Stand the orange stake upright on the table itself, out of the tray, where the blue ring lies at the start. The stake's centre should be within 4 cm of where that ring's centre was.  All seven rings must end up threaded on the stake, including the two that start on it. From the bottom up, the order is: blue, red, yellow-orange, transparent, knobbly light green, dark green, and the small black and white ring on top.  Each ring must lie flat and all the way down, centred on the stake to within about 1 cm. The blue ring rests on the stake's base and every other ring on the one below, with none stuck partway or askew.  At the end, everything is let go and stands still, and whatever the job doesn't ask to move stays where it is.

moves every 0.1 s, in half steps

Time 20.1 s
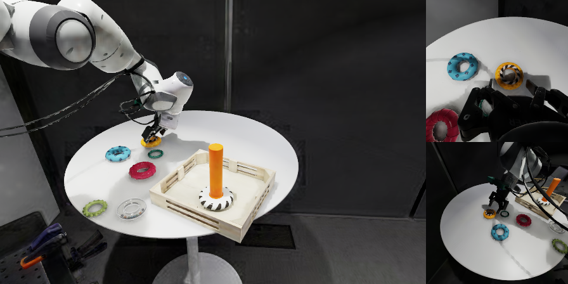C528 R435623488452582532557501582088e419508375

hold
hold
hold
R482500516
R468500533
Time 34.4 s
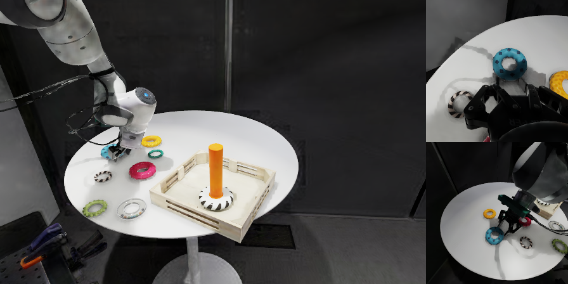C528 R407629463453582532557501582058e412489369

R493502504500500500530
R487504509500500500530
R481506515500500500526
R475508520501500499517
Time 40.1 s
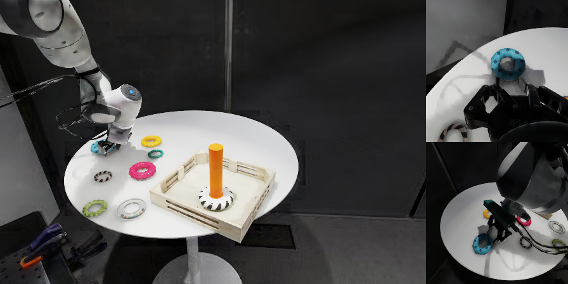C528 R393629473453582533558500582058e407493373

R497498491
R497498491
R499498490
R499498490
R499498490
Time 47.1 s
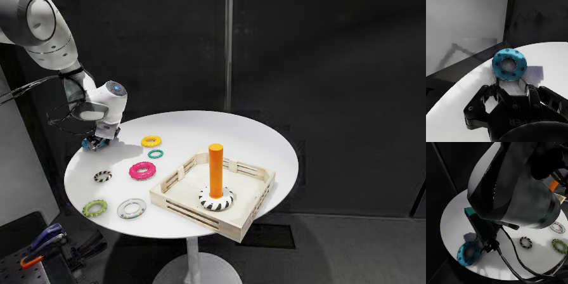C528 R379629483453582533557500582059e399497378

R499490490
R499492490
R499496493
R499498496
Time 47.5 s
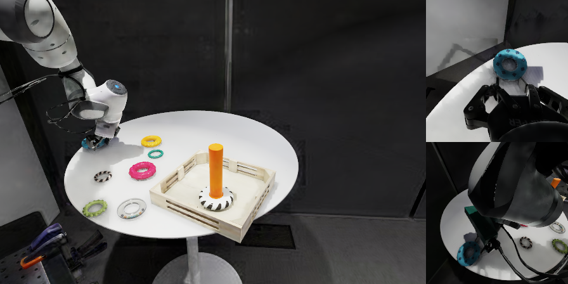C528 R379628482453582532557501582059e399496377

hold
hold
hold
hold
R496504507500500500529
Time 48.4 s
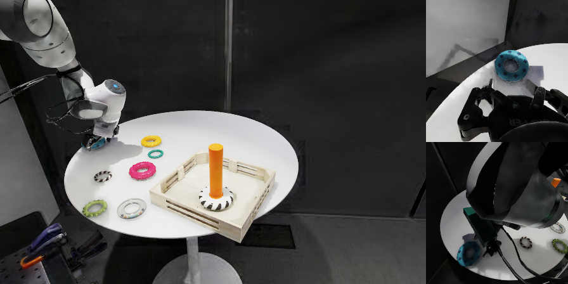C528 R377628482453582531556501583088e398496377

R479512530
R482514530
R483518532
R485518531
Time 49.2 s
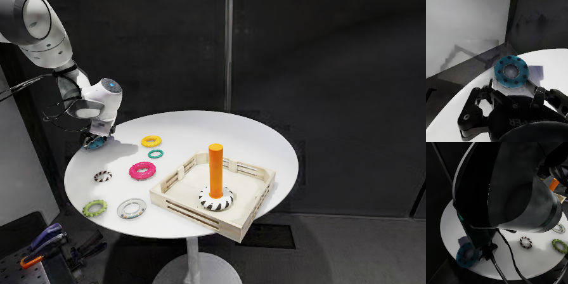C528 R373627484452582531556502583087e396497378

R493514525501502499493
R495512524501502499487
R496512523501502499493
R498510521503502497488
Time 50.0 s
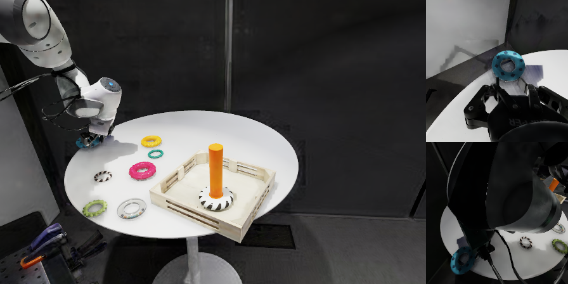C528 R372627485452582531557502582058e396497378

R499510517
R499510517
R499510517
R501510516
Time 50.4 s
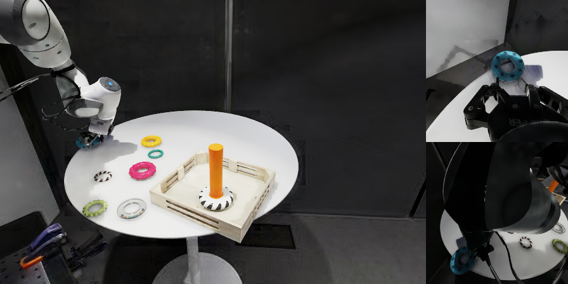C528 R372627486453582532557501582059e395498379

R502510511
R503508506
R503504503
hold
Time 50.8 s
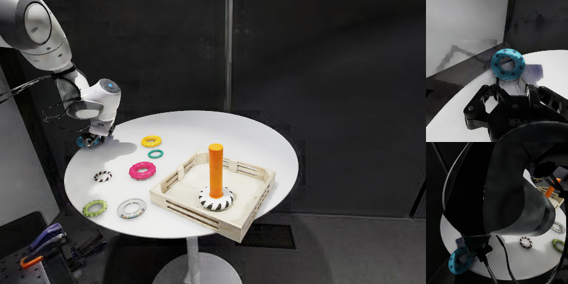C528 R372629487454582532557500582059e395500379

hold
R499496499
R499496499
R500496497
R500496497
R500496497
R500496497
R500496497
R502496496499500501514
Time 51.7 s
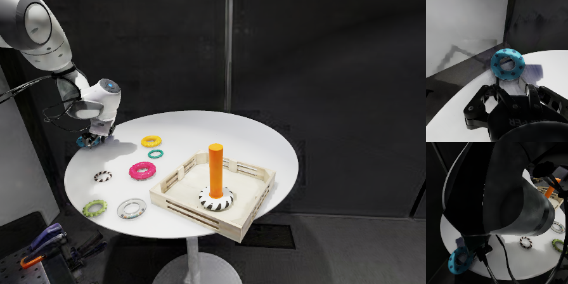C528 R372629487454582533557500582060e395500379

R504494493499500501514
R512494489499500501510
R518492484
R526486475
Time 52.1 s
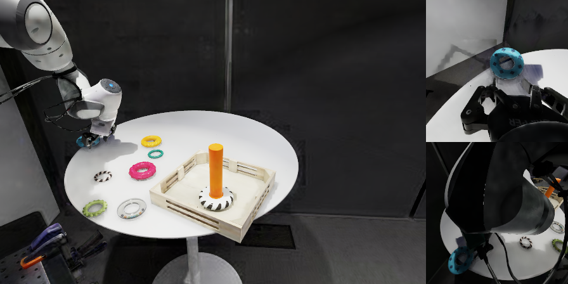C528 R374629487454582533558500582073e395499379

R531482469
R526464473497502497500
R521448478493506493500
R512434489489512488500
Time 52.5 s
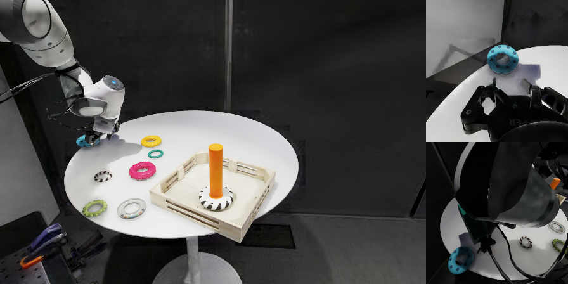C528 R379625487456583534561499580073e395496378

R504428496484518482500
R488442508481522482500
R477460519479522481500
R478482512483516488500
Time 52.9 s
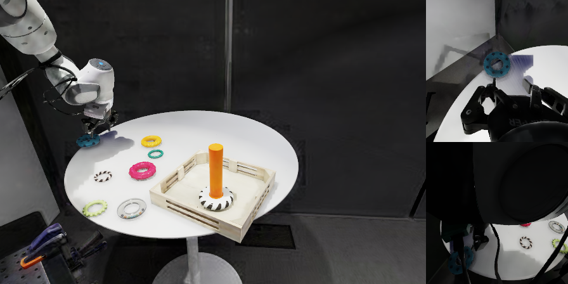C528 R378616490467589532569499572073e387491376

R481498518486512491500
R488508519488510492500
R495514524488508492500
R493516525490508493500
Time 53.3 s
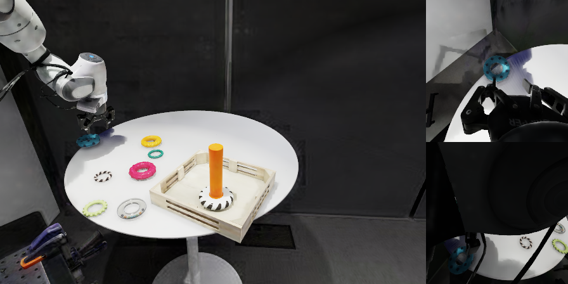C528 R375614493473592530573499568073e381492376

R492520524492506494500
R491520522493504496500
R491520522492504497500
R491518522492504497500
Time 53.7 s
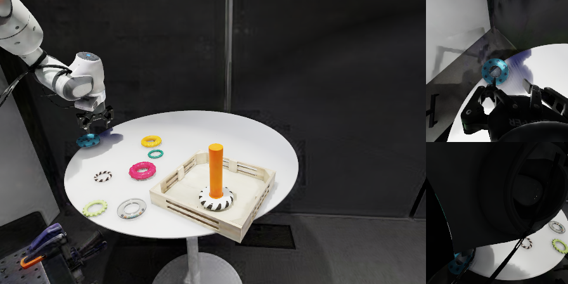C528 R374615495476593528575500566073e378494378

R492518524490504495500
R494516517493502496500
R495516513
R498516507
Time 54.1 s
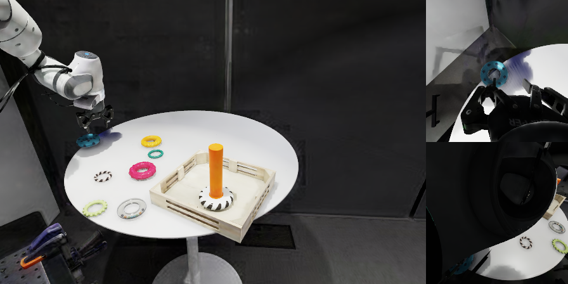C528 R373616497478594527577500564073e377497379

R501516504
R501514501
R501512501
R500510503
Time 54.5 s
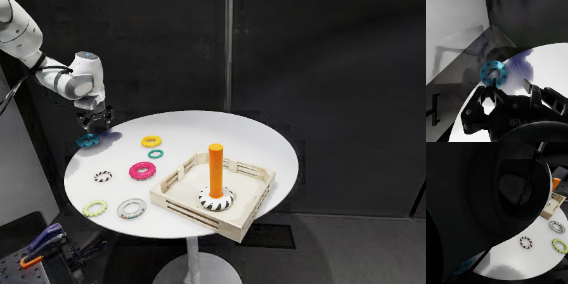C528 R373617497478594526576500565073e377497379

R500508503
R499504501
hold
hold
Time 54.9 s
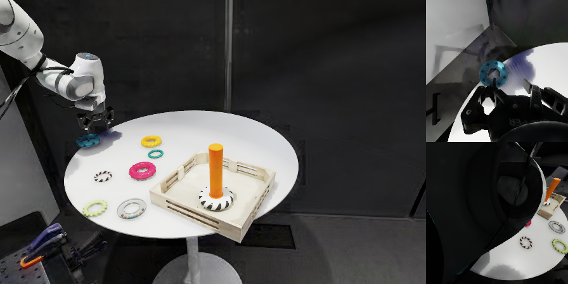C528 R373618498478594526576500565073e376499380

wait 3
R497506500
R496514501
R493522504
R493528507
R491530511
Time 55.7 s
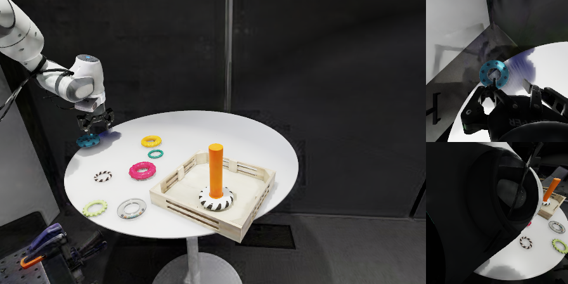C528 R372620498478594525576500565073e376500380

R492528512
R492528515
R492524515
R494518514
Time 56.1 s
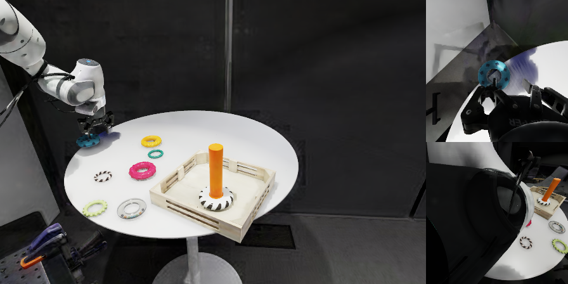C528 R372624498478595524576501565073e376503381

R494518514
R494518514
R492516512
R494516511
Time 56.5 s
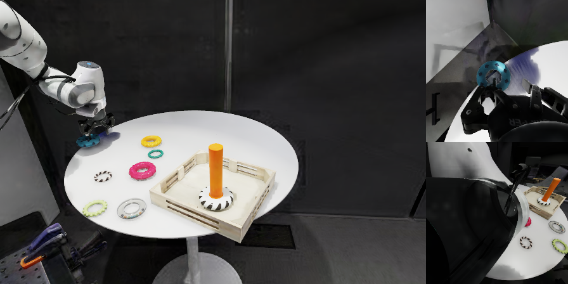C528 R371626499478595524576501565073e376505382

R494514511
R494510511
R495506510
R495504510
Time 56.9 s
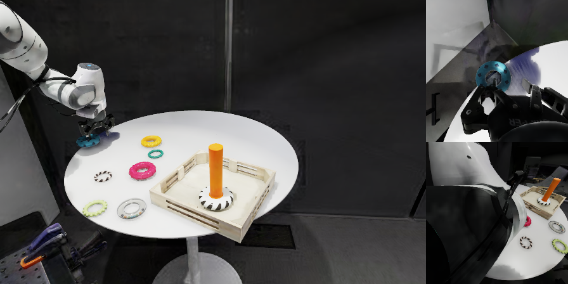C528 R371627499479595524576501565073e376507383

R496502507
R496502507
R497502506
R498502507
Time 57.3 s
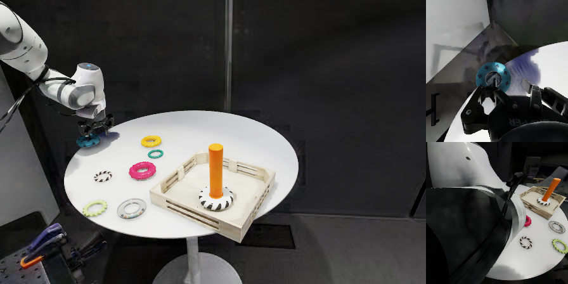C528 R370627500478594525576500565073e375507383

R501502504
hold
hold
hold
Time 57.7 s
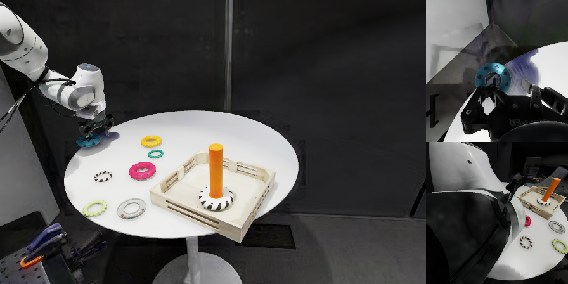C528 R370628500478594526576500565073e376507383

hold
hold
hold
hold
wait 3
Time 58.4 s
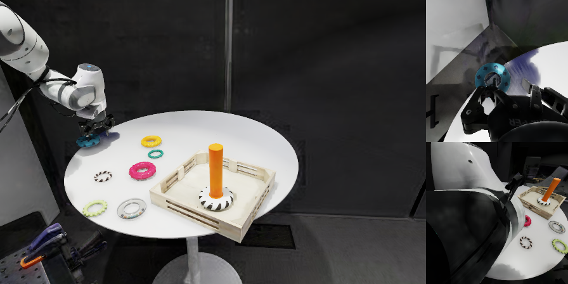C528 R371627501478594526577500564073e376507383

R499502499500500500486
R499504499500500500486
R499504499500500500475
R499504499500500500486
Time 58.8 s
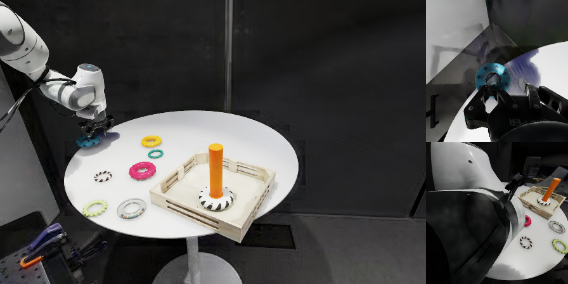C528 R370627501478594526577500564053e376507383

R500504500500500500460
R500504500500500500460
R500502500500500500460
R500502500500500500463
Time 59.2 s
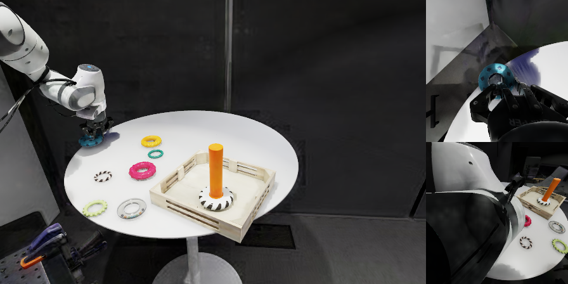C528 R370628500478594526577500564029e376508383

R500500500500500500471
R500500500500500500471
R500500500500500500471
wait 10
R514498498
R529494493
R543492487
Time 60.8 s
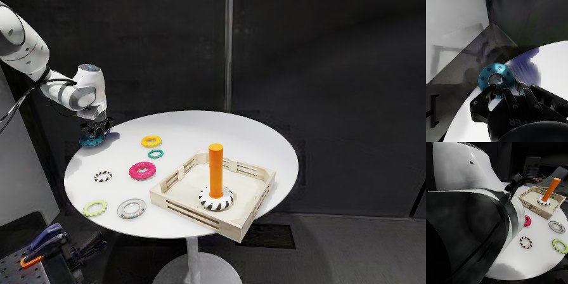C528 R372628500478594526577500564029e377507383

R554488482
R562488467500494500490
R564486454500490500490
R567484434499486501490
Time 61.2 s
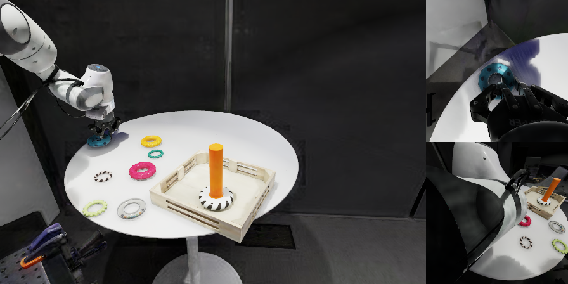C528 R381628499479594526575499566029e381506383

R568484420498482504490
R554484423498484504490
R554484417498482504490
R553484413498480504490
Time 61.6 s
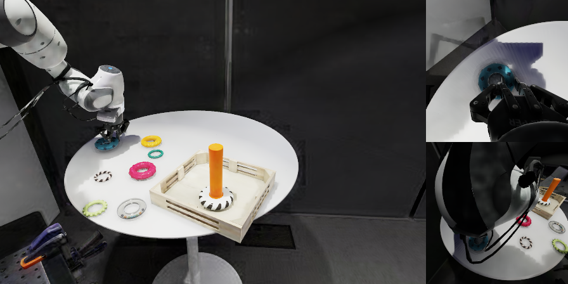C528 R392628492477594524570499572029e387501381

R541482421498482504490
R547482418498482504490
R545482420498482504490
R541482421498484504490
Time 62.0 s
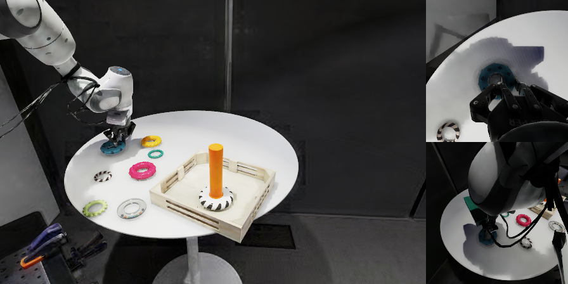C528 R401628484475594522564499577029e392497378

R535482426498486504490
R525482433498488504490
R516484441498488504490
R509484448498490504490
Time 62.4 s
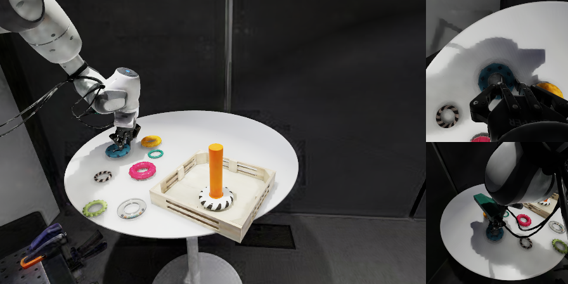C528 R407628478474594521560498580029e396494376

R502484458498492504490
R500486462497494506490
R500490465497496506490
R501492463497498506490
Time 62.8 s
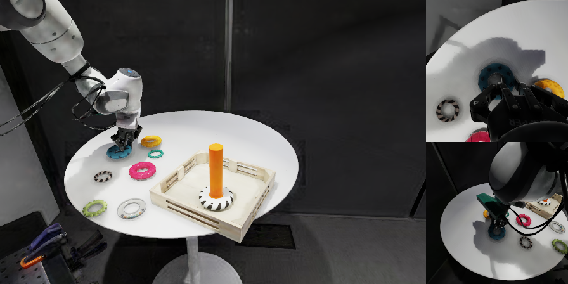C528 R409628476474594521558498581029e397493376

R501494463497498506490
R500496465497498506490
R497498467
R494498470
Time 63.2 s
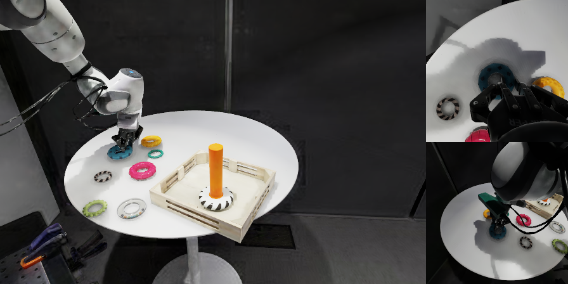C528 R410628475473594521558498581029e398493375

R494498470
R494500470497496503525
R493500471497496503525
R494500470497498503525
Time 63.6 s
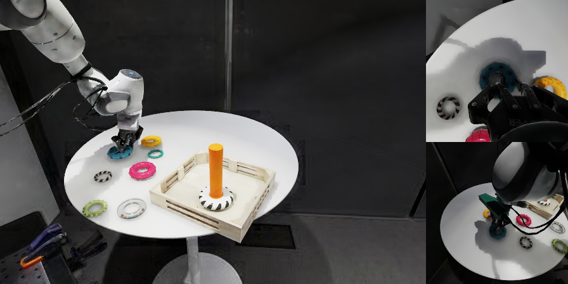C528 R410629473473594520558499582043e398493375

R494494479498498504516
R495486488500500503507
R495486494
R496488498
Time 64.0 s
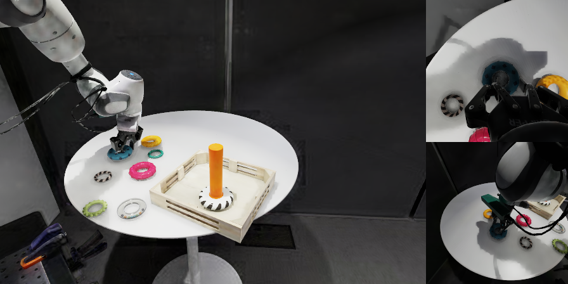C528 R410628471472594519557500582054e399492374

R496492501
hold
hold
R501504501
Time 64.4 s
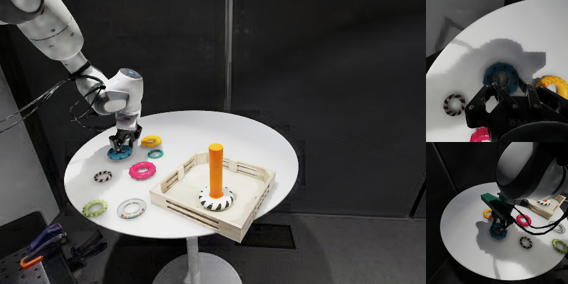C528 R409627471472594519557500582054e399490374

R501504501
R501504501
R501504501
R501504501
R501504501
R501504501
R501504501
R504500502
R507494502
R510486499
R514476498
R517462495
R519448494
R519442488504498507500
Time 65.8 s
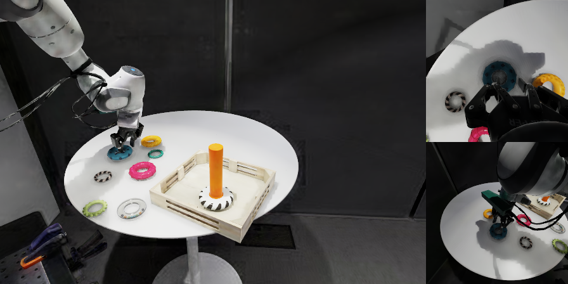C528 R411624471471594520558500582054e399489373

R516438482508498512500
R514456459512498519534
R510472447513498520534
R506484448512498516530
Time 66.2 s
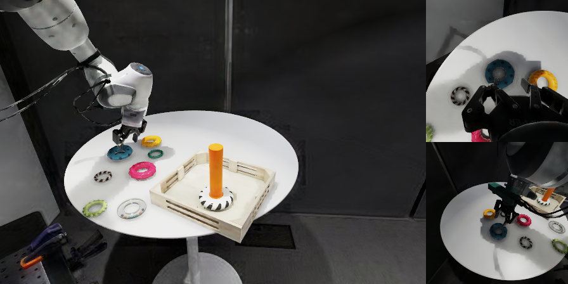C528 R414619468464590525558501581072e404485369

R505494452511498515520
R501496460511498512511
R500496467510498510500
R501496472508498509500
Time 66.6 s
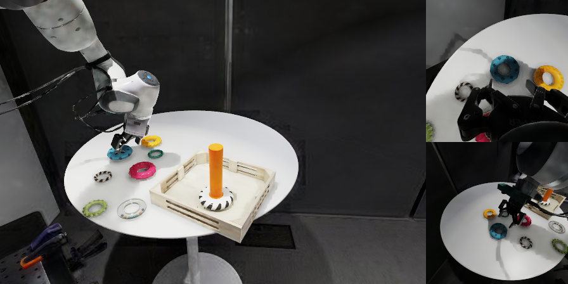C528 R415620462457586529558501582088e409484366

R504496477507498507500
R505496482507498507500
R508498485507498507500
R509502486507498507500
